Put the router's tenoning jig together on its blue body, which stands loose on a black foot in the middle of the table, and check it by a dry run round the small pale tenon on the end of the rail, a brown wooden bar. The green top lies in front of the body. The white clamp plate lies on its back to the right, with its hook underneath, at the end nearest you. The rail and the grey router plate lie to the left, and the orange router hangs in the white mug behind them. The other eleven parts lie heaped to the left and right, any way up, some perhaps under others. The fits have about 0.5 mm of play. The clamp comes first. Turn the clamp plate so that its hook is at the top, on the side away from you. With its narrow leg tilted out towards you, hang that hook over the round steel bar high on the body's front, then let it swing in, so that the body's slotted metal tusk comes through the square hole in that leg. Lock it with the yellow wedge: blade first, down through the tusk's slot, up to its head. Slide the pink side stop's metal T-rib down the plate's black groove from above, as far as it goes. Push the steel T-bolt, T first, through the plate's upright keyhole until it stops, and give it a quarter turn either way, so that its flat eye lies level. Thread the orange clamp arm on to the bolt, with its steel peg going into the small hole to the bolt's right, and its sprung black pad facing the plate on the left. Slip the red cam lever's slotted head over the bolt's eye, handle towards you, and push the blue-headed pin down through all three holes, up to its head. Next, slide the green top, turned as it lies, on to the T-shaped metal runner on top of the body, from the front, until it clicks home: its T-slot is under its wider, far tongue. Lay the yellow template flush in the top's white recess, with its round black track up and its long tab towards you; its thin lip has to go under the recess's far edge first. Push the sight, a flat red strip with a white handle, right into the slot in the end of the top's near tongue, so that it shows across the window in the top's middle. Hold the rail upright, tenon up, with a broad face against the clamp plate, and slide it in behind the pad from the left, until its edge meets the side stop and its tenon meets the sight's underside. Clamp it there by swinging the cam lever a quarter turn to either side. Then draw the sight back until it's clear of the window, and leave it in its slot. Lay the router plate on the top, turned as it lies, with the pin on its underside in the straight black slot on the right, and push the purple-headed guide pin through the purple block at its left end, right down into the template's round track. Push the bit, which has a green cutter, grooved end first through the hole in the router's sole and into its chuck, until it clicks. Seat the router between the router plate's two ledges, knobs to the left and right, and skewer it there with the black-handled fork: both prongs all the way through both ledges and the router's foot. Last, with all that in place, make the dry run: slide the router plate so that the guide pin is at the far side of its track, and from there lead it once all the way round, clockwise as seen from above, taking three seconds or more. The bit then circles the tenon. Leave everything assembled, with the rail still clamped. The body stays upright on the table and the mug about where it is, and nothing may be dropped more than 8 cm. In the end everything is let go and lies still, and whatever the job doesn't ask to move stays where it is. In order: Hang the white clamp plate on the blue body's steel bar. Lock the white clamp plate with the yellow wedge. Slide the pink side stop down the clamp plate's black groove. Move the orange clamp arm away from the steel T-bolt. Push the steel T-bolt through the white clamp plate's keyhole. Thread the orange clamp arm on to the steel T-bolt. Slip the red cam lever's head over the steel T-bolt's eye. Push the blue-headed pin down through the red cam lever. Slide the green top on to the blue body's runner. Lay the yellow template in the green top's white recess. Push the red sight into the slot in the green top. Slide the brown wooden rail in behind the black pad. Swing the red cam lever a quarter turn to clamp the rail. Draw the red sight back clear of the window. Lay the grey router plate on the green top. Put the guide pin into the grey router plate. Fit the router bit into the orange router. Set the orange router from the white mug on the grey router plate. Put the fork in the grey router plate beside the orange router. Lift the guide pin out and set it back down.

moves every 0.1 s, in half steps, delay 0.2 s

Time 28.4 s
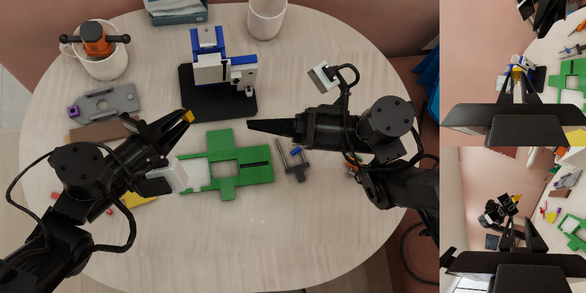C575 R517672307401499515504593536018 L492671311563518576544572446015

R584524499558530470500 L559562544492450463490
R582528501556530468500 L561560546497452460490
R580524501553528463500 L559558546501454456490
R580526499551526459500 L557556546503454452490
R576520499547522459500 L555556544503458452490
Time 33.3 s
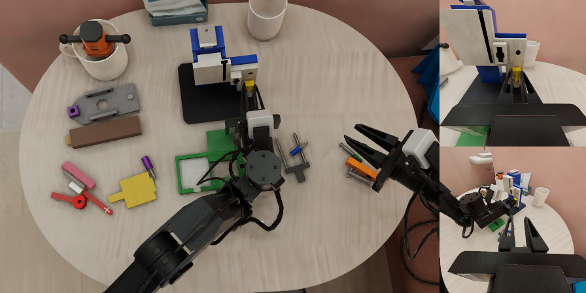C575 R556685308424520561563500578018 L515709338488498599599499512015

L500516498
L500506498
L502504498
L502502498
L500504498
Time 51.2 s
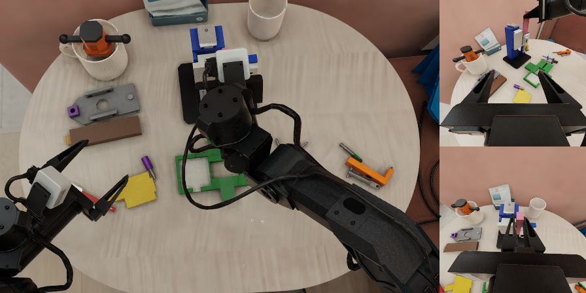C575 R504676337488535593599500512012 L457685296561522576578501438087

R500510500
R500514498
R498512498
R500514498
R500514498
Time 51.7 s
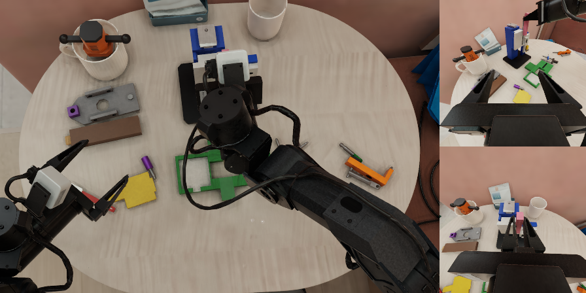C575 R504678337488535593599500513012 L457685296561522576578501438087

R500514498
R500516500
R500516500
R500516500
R500516500
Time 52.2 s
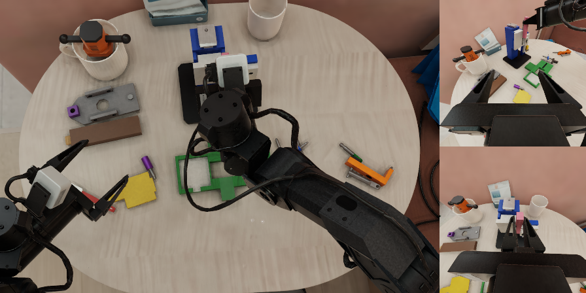C575 R504681337488535593599500513012 L457685296561522576578501438087

R502516500
R502516500
R500516500
R500516500
R500514498
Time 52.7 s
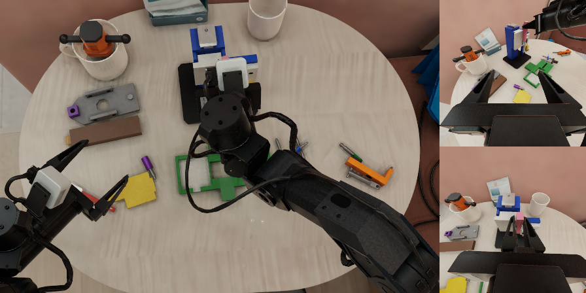C575 R504684337488535593599500513012 L457685296561522576578501438087

R500516498
R500518500
R500518500
R500518500
R502516500
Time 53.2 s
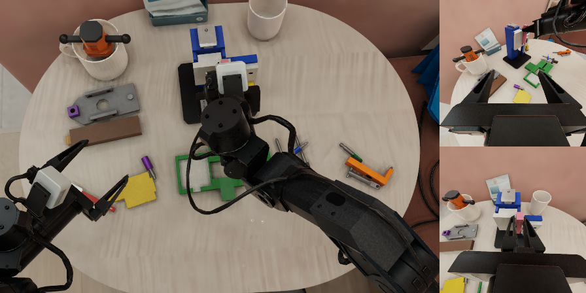C575 R504687337488535593599500513012 L457685296561522576578501438087

R502514500
R502518500
R500518500
R500516500
R502516500
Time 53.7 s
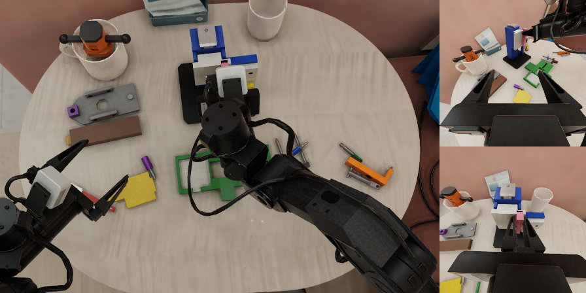C575 R504690337488535593599500513012 L457685296561522576578501438087

R502520500
R500520500
R502514500
R502506500
R502506500
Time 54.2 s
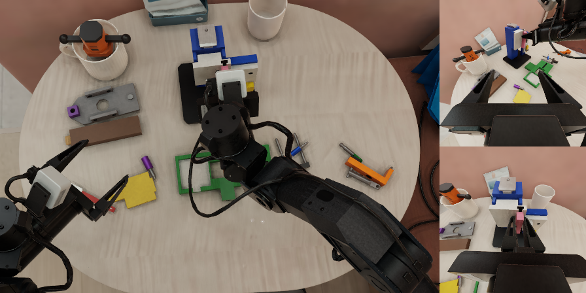C575 R504693337488535593599500513012 L457685296561522576578501438087

R502506500
R502506500
R502506500
R500506500
R500504500
hold
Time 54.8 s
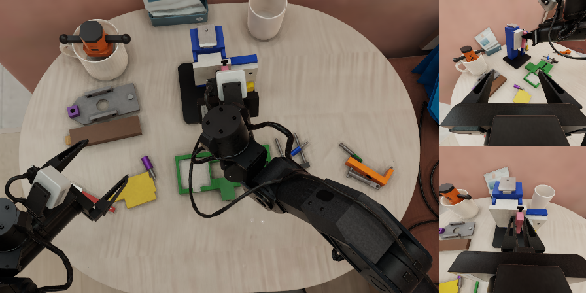C575 R504693337488535593599500513012 L457685296561522576578501438087

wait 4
R500502500500500500515
R500504500500500500515
R500498498500500500509
R498492498
R498492498
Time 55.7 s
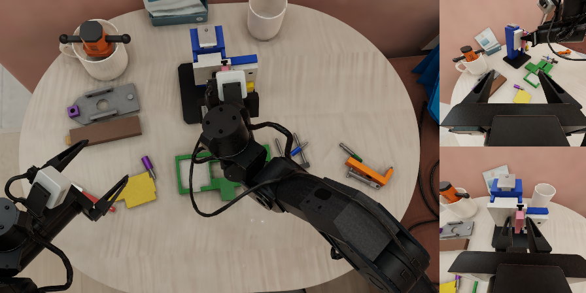C575 R504694338488535593599500512026 L457685296561522576578501438087

R498494498
R501488486
R504482472
R513482459500504502500
R519488449498506502500
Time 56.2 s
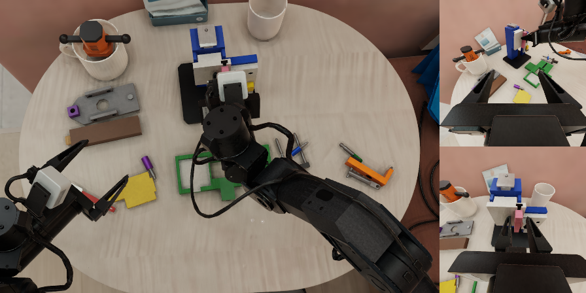C575 R505693336489536593599499512026 L457685296561522576578501438087

R550510443492514503500
R578526439486524505500
R600538438484530501540
R608540439484532501540
R608542437486534501540
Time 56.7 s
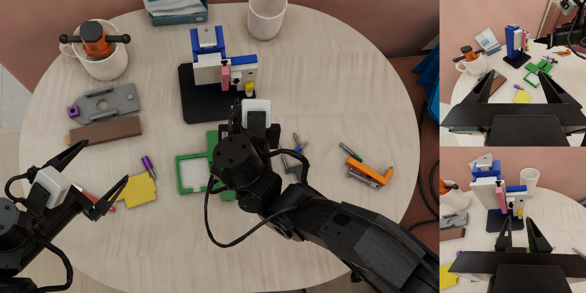C575 R519698322502544590600504496041 L457685296561522576578501438087

R610542437488534497540
R608544435492532495528
R610546435494534496511
R608546437496532496500
R606544439496530494500
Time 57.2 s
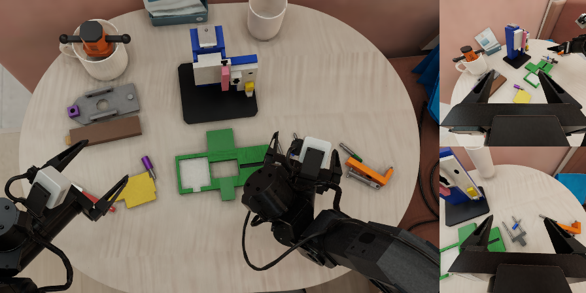C575 R546710306528552581594503465100 L457685296561522576578501438087

R594538446498526494500
R581534453500522494500
R556526472502514494500
R537522486500508496500
R520516499
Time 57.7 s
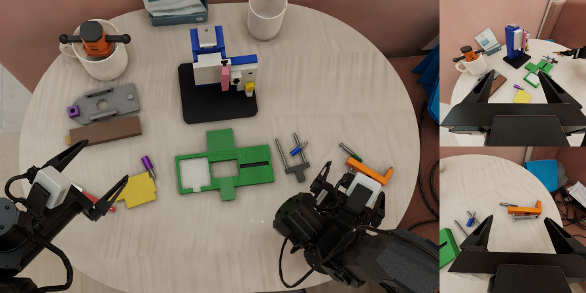C575 R567719293546551573585499447100 L457685296561522576578501438087

R510512505
R506508504
R504506504
R502504502
hold
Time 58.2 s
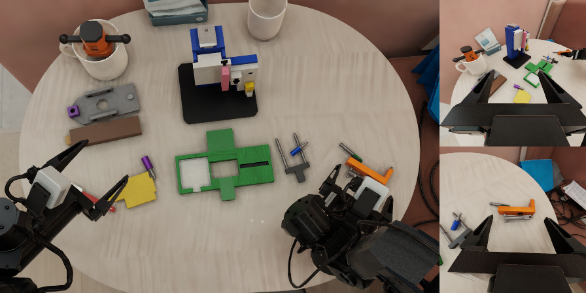C575 R570721294548550572584499445100 L457685296561522576578501438087

hold
hold
hold
R505512518
R512524537500500502500
R518526533
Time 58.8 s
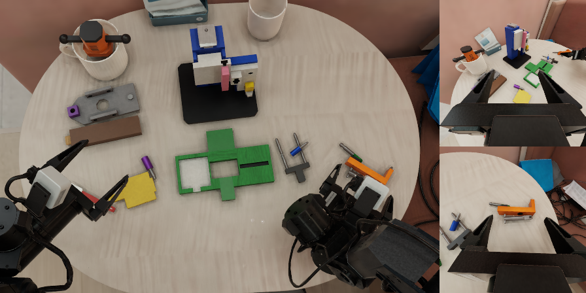C575 R570722295547550572584499446100 L457685296561522576578501438087

R519520523
R511512515
R509508511
R506506506
R506506504
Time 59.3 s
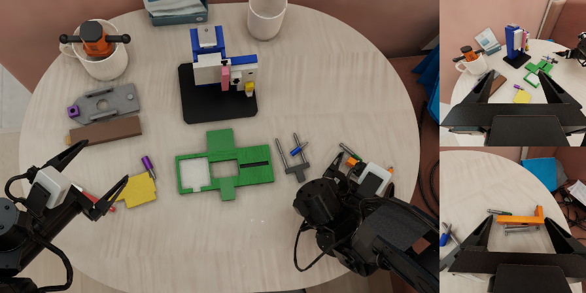C575 R573726301547551572584500445100 L457685296561522576578501438087

R502504502
hold
R500500500500500500460
R500500500500500500460
R500500500500500500460
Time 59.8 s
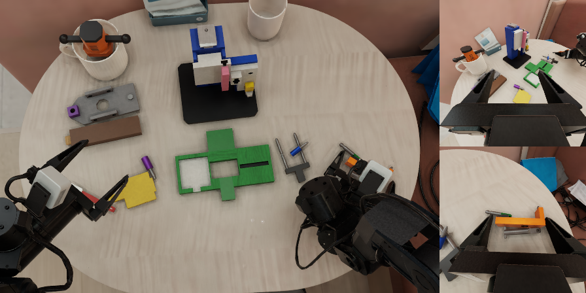C575 R574727302547551572584500445086 L457685296561522576578501438087

R500500500500500500460
R500500500500500500460
R500500500500500500460
hold
hold
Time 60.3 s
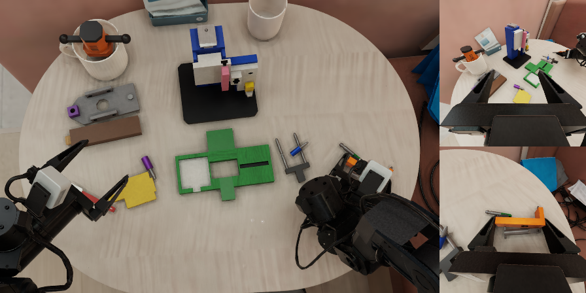C575 R574727302547551572584500445083 L457685296561522576578501438087

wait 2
R498484502502500502490
R498468504
R499456516
R498452528
R502466564
R504482596
R509496605506502502490
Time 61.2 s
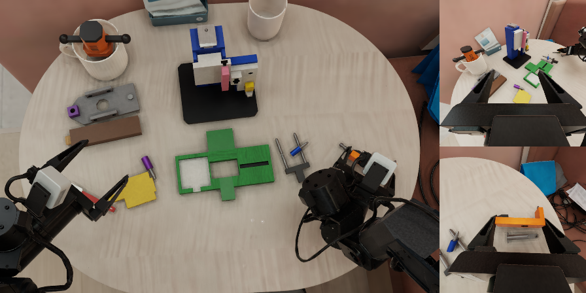C575 R574720307546552572584498446083 L457685296561522576578501438087

R510506597
R508518563
R504526536
R501530512
R500528502
